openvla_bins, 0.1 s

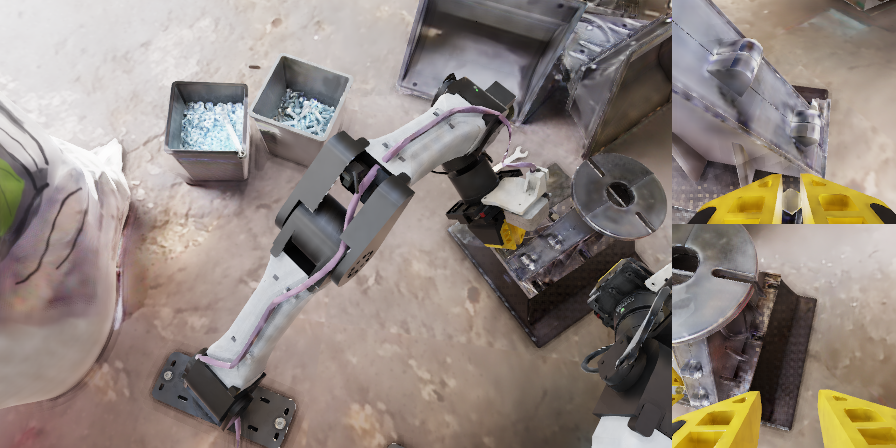R 343 75 572, 46 -19 87, 72 65 -24, 29. L 253 23 734, 57 78 27, -72 62 -30, 9. Camera 785, 3 -37 -93

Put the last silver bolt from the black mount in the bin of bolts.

128 128 128 128 128 128 82 128 128 128 128 128 128 15
